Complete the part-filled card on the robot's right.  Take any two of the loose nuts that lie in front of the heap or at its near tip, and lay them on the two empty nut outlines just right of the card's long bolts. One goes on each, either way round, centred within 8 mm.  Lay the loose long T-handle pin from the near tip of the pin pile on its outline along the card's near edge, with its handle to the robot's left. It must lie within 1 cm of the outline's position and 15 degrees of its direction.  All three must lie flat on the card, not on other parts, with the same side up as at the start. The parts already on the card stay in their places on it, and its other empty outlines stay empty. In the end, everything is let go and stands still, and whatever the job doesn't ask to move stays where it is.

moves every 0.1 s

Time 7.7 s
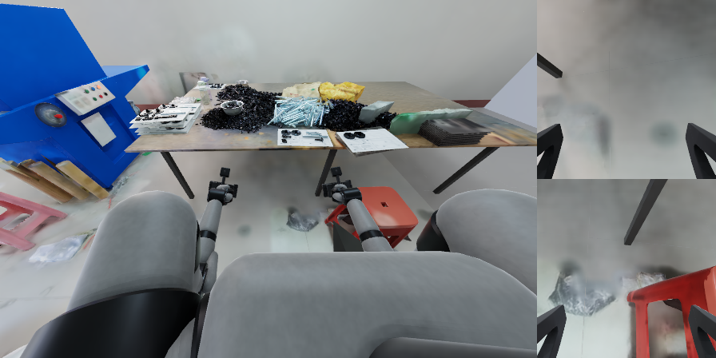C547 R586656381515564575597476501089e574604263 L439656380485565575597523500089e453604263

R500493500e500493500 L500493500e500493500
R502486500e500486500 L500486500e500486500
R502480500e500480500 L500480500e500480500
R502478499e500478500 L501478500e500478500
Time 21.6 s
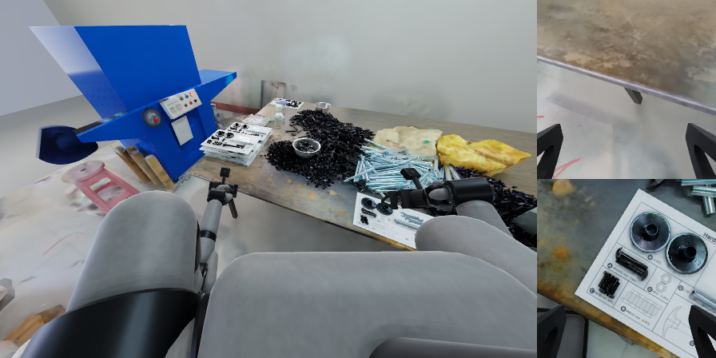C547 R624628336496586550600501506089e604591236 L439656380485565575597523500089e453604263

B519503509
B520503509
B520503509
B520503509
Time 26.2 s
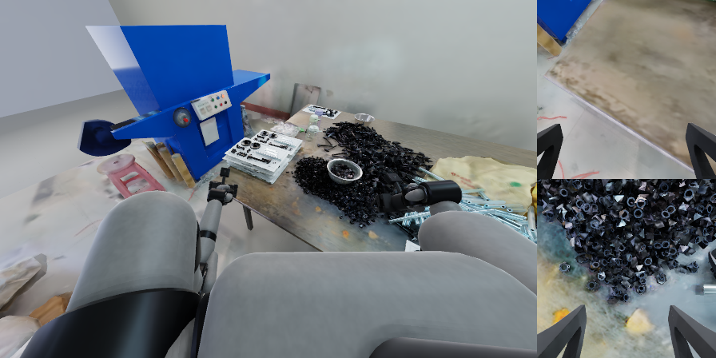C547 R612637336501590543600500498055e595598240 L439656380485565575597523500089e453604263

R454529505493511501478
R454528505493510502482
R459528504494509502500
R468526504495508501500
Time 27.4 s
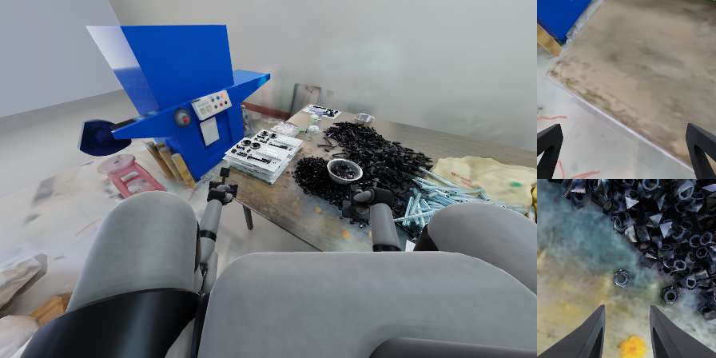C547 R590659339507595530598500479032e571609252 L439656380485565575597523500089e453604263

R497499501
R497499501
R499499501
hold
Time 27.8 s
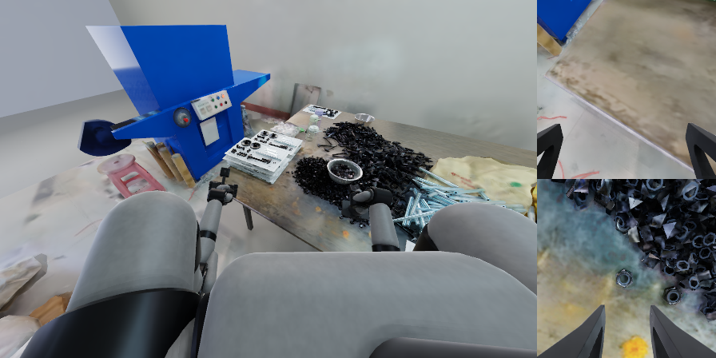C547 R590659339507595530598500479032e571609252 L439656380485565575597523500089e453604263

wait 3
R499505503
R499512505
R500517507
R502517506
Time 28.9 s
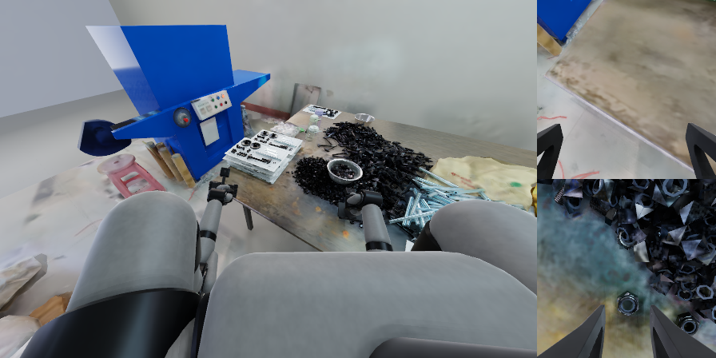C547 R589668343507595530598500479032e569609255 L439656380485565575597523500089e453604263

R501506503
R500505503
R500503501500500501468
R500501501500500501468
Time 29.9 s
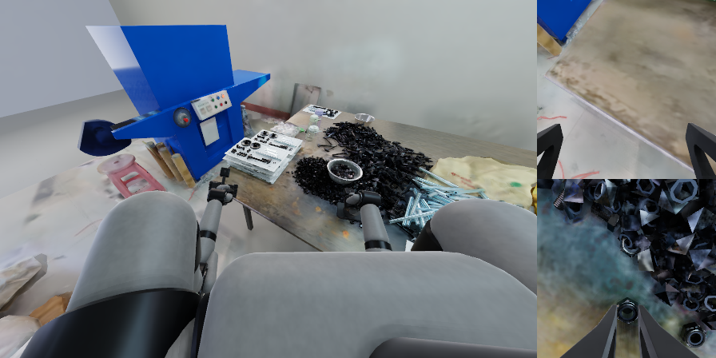C547 R589670344506595530598501479015e569609256 L439656380485565575597523500089e453604263

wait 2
R500490497
R499481494
R506471485500502500490
R515469474500504500490
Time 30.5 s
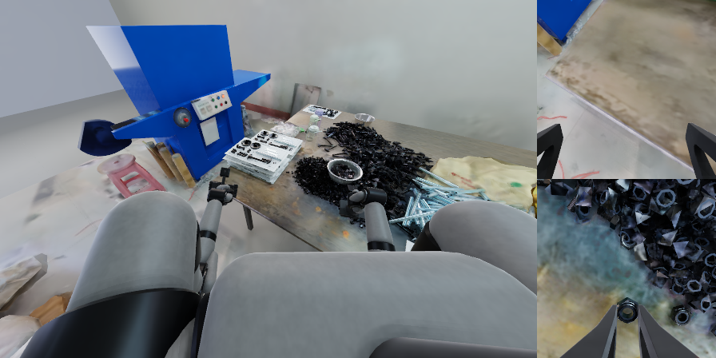C547 R591662341506595531598501478015e570609253 L439656380485565575597523500089e453604263

R529477460499506500490
R536486453499506500490
R544494448498507500490
R545497448498507500490
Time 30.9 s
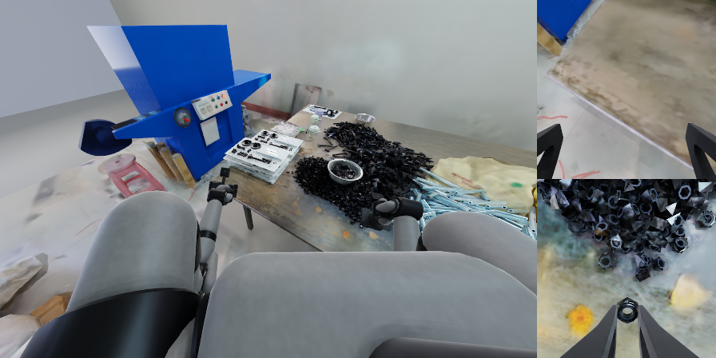C547 R607656324509595531595501468015e574610240 L439656380485565575597523500089e453604263

R546497449498507500490
R543498451499507500490
R543498453500508500490
R543498453500508500490
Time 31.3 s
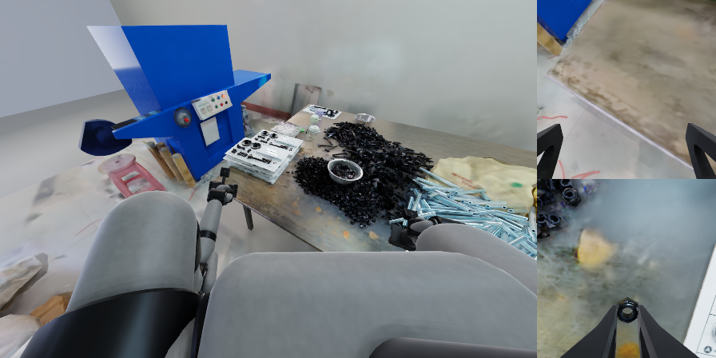C547 R626655305513595529590500457015e580607228 L439656380485565575597523500089e453604263

R544498454500508500490
R544500452499508501490
R542500454499507501490
R540499458499506500490
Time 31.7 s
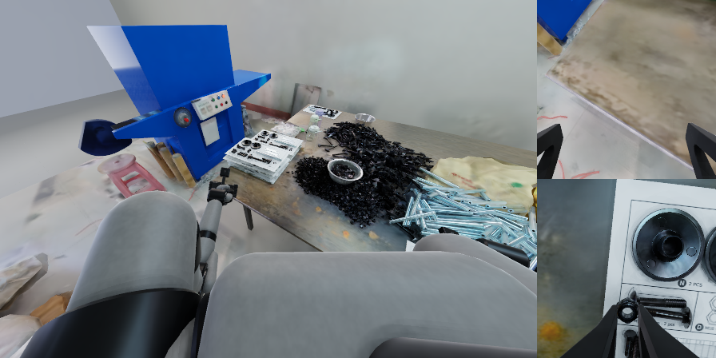C547 R644655287516595527585500447015e584602218 L439656380485565575597523500089e453604263

R535499463500505500490
R532499466500505501490
R528501471500504501490e513485487
R525502477500503500490e512487490
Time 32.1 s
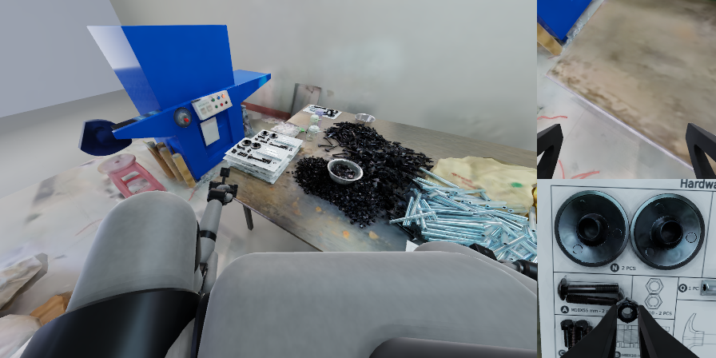C547 R656656274517595526581501442015e589597213 L439656380485565575597523500089e453604263

R520507485
R515511491500502500490
R507511498
R501511501
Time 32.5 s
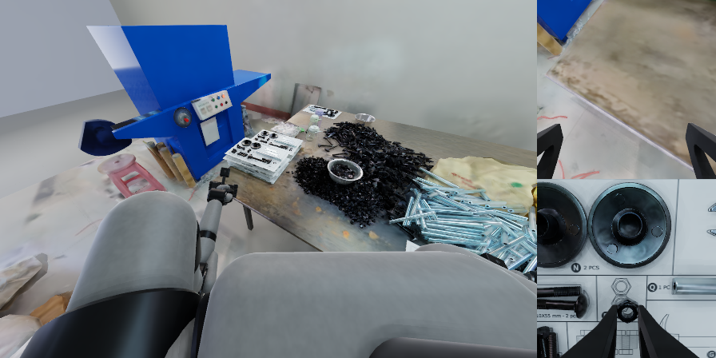C547 R662660270518595525580500439015e591596212 L439656380485565575597523500089e453604263

R500504504
R501500503
hold
hold
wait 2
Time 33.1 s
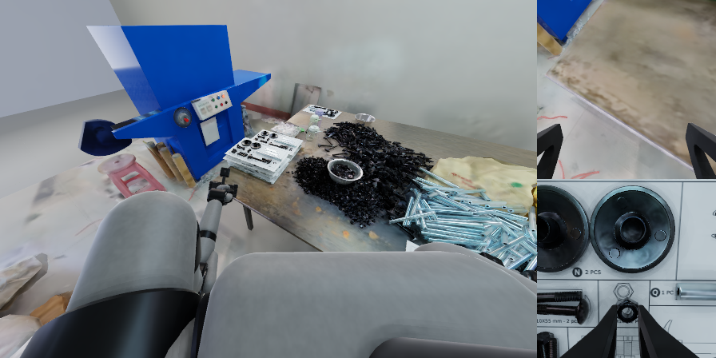C547 R662661271518595525580501440015e591596213 L439656380485565575597523500089e453604263

R498507500
R496513499
R497516500
R499515500
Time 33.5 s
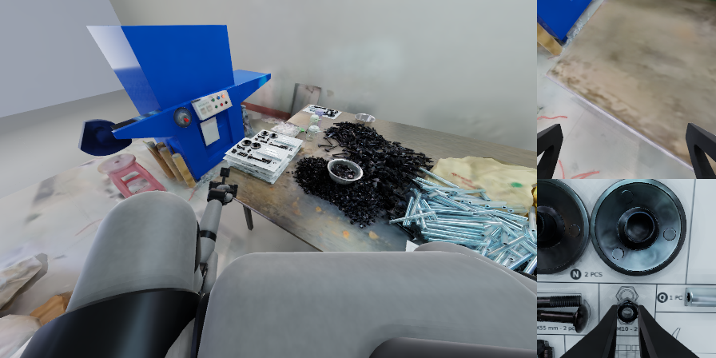C547 R661666271518595525580501440015e591597214 L439656380485565575597523500089e453604263

R501512502
R502509503
R502506502
R501504501
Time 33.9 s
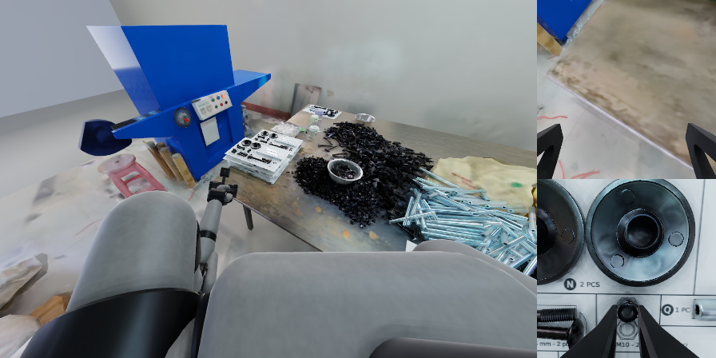C547 R662669272518595525580501440015e591598215 L439656380485565575597523500089e453604263

R500502500500500500514
R499502499499500500513e496503503
R498502498499500500511e496503503
R497501501
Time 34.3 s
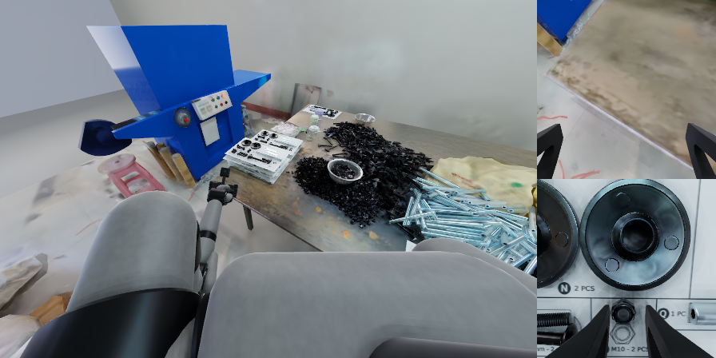C547 R663670272519595525580499440026e590598216 L439656380485565575597523500089e453604263

R497500500
R498500500
hold
R497490497
R495481495
R487472505
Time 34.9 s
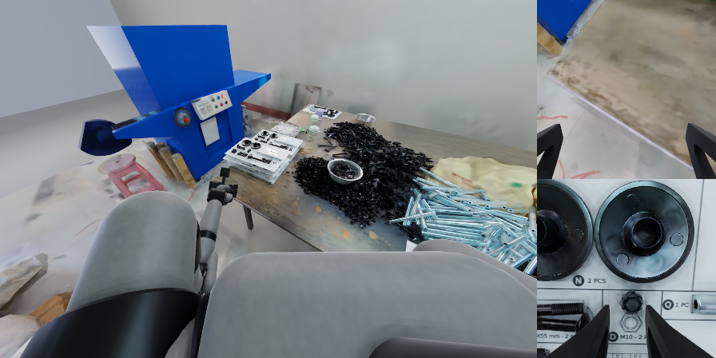C547 R660665273519595525580500441026e589599215 L439656380485565575597523500089e453604263

R478472511500499500500
R464478528501498501500
R460482537501498499500
R456489546502498500500
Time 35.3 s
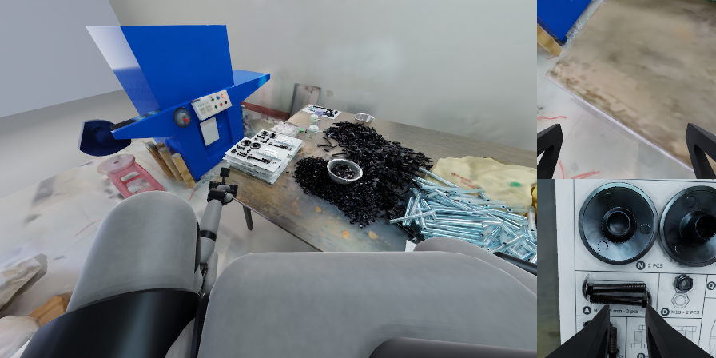C547 R646658282518595524582499443026e583602217 L439656380485565575597523500089e453604263

R454492551502496500500
R456493549501497500505
R457493548501497500505
R458493549501497500505
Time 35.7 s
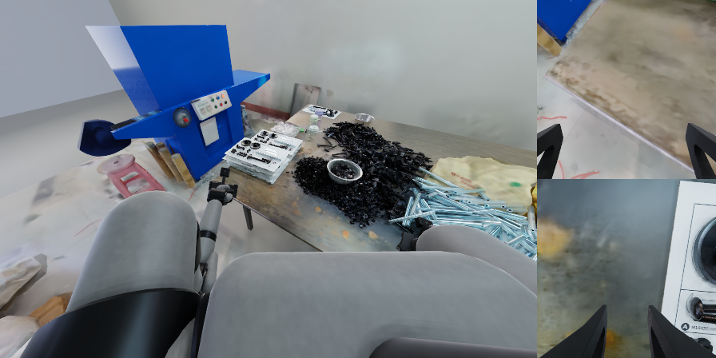C547 R627656301516595526585500447030e575608229 L439656380485565575597523500089e453604263

R458493549501497499500
R459493547
R461496543501498501500
R465495538e477497530
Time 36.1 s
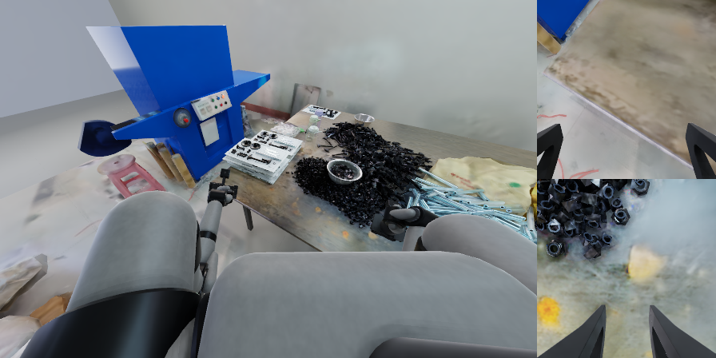C547 R610656319515595528587501451031e568611241 L438658380485565574597523500089e453604263

R470496534500499500500 L500498501
R475499529
R479502526500499500500
R488508519
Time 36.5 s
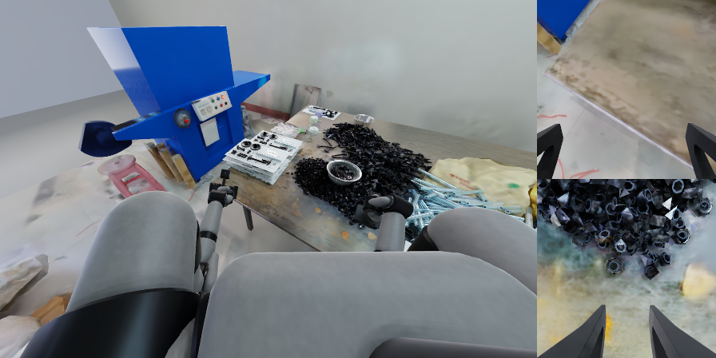C547 R600658330513595527588501453031e561611250 L438659380485565574597523500089e453604263

R494513515
R502512508
R502509506e494500507
R503504504e494500506
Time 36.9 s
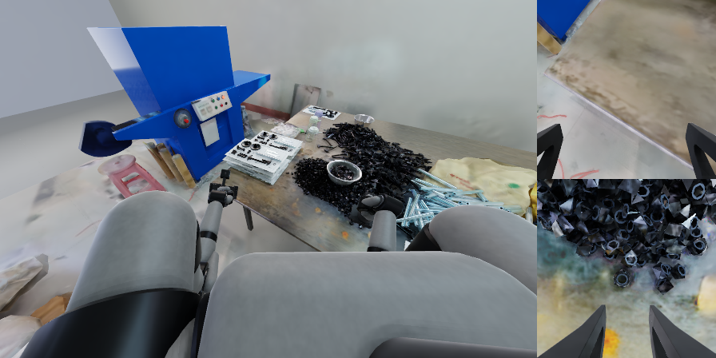C547 R600662332514595527588500452031e560611253 L438659380485565574597523500089e453604263

R499500504
R499499503
R500499502
R500499502
R500499502
R500499502
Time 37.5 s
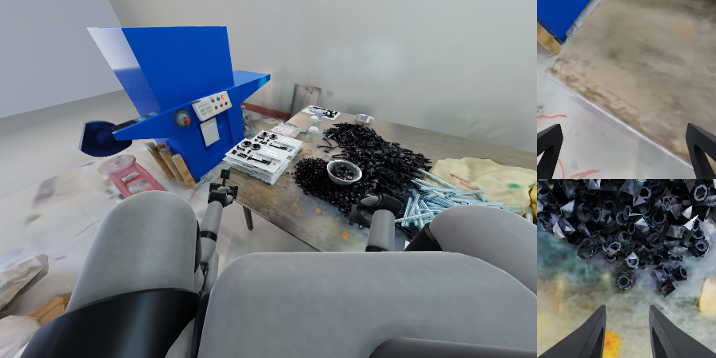C547 R600662333514595527588500452031e559611253 L438659380485565574597523500089e453604263

hold
hold
hold
R501505502
R501512504
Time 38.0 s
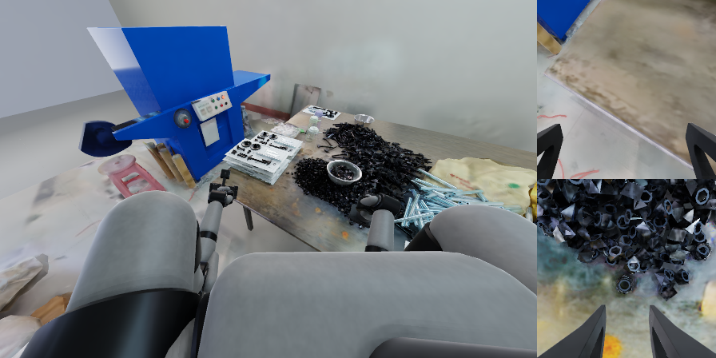C547 R600664334514595528588501452031e559611254 L438659380485565574597523500089e453604263

R500516505
R501515505
R503512504e495498508
R504510503e493498508
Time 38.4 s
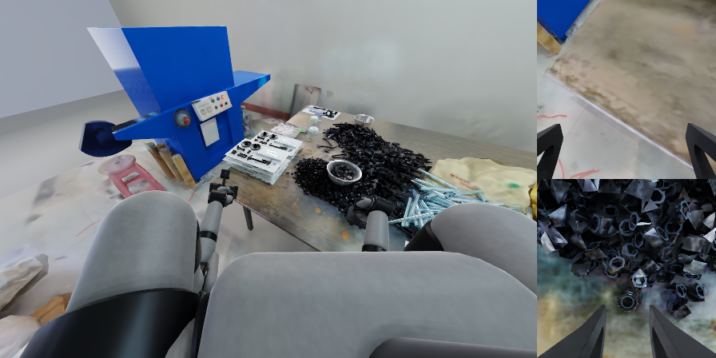C547 R600670336514595527588500453031e559611255 L438659380485565574597523500089e453604263

R501508504
R502506503
R504504501
R504502500
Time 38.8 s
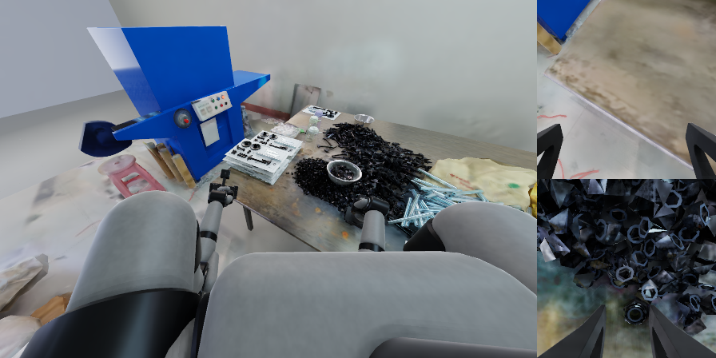C547 R599673337513595528588501453031e558610257 L438659380485565574597523500089e453604263

R503501499499500499469
R503499499499500499469e496499502
R503499499500500499482e496499502
R501499499500500500485
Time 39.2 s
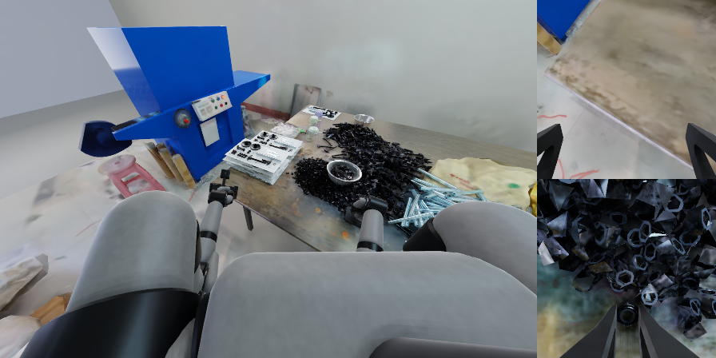C547 R600673337514595527588501453015e557610258 L438659380485565574597523500089e453604263

R501499498500500500485
R502498499500500500485
R501498499
hold
hold
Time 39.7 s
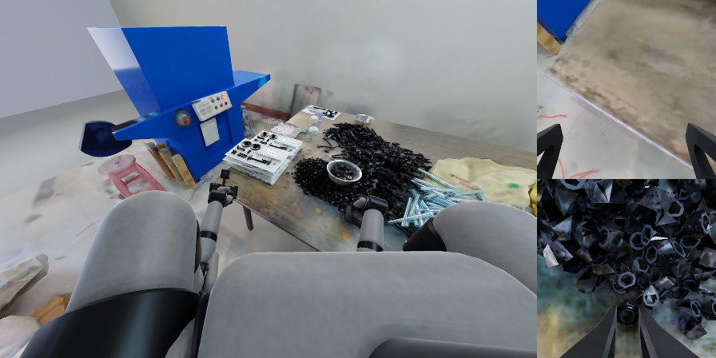C547 R600673338514595528588501453015e557610258 L438659380485565574597523500089e453604263

hold
hold
hold
R499490497
R498480495
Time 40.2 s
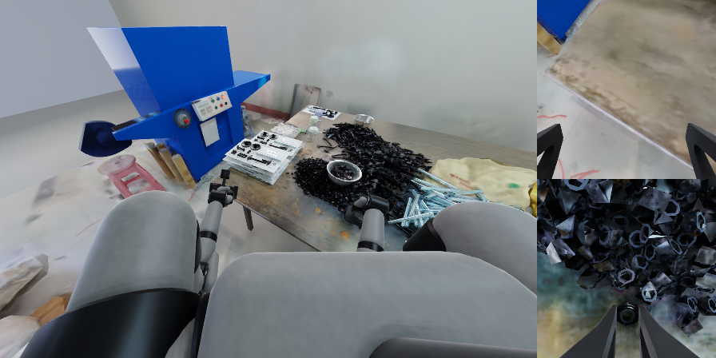C547 R600670338514595528589501454015e558610257 L438659380485565574597523500089e453604263

R504473483500501500490
R510472472
R525481456499503500490
R535489448499503500490
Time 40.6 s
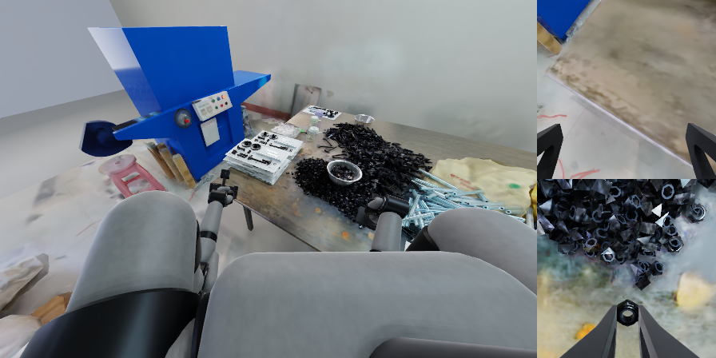C547 R606660326515594529587501451015e560612249 L438659380485565574597523500089e453604263

R541496443498503500490
R541499444498503500490
R542500446498503500490
R540499448499503500490
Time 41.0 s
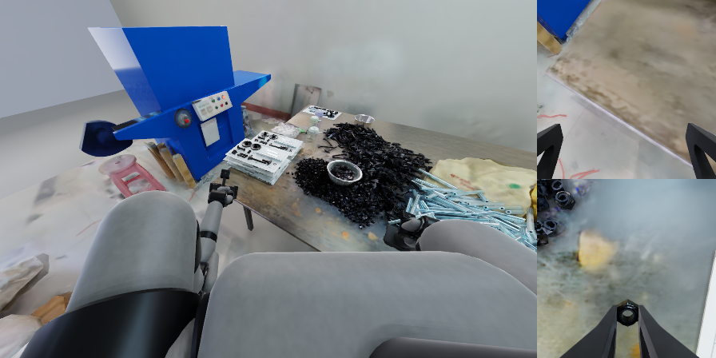C547 R623659304516595526584501446015e569611233 L438659380485565574597523500089e453604263

R541499448500503500490
R542499449500502499490
R541501450499502500490
R538502452499503500490
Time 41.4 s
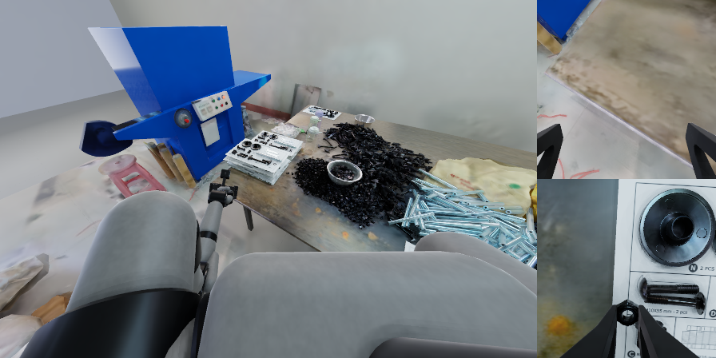C547 R640659285517595526582500443015e577606220 L438659380485565574597523500089e453604263

R534501457
R531501462500502500490e515483476
R527503467
R526503471
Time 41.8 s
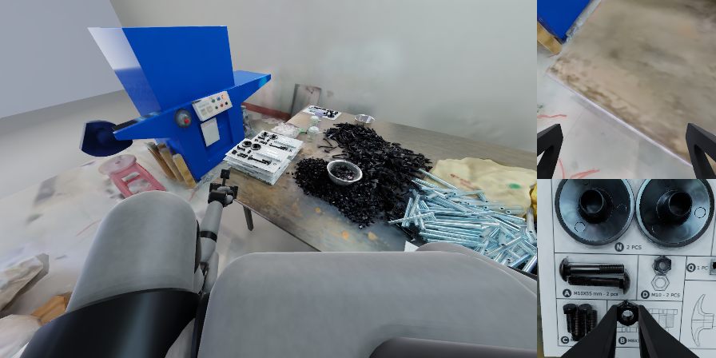C547 R652660271518595525581500441015e582601211 L438659380485565574597523500089e453604263

R519508482500501500490
R515513489
R509513497
R503511501
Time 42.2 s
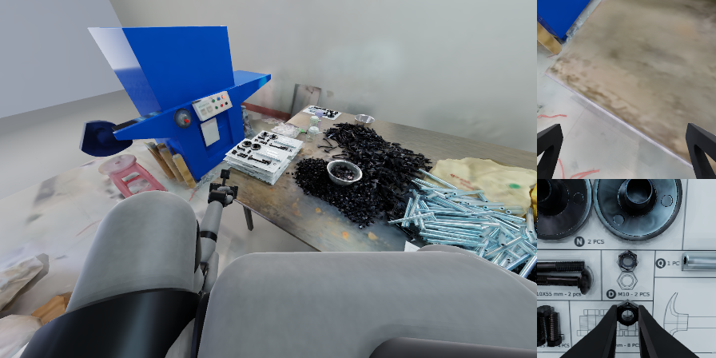C547 R657664266518595524580500440015e584599210 L438659380485565574597523500089e453604263

R501506503
R502501502
hold
hold
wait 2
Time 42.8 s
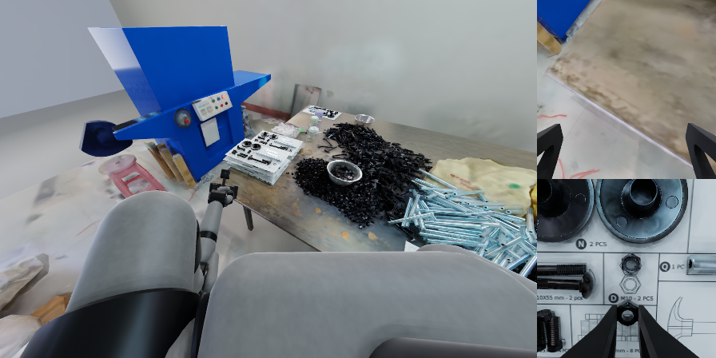C547 R657665266518595525580501440015e584600211 L438659380485565574597523500089e453604263

R502506501
R503511502
R503513503
R504510503
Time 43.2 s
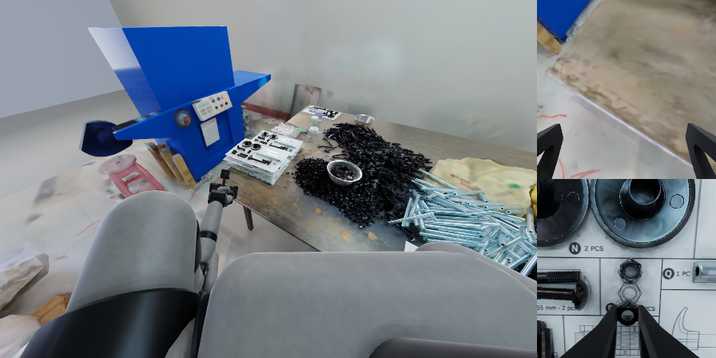C547 R657669267518595525580501440015e584600212 L438659380485565574597523500089e453604263

R504508503
R503506502
R502504502
R502503502
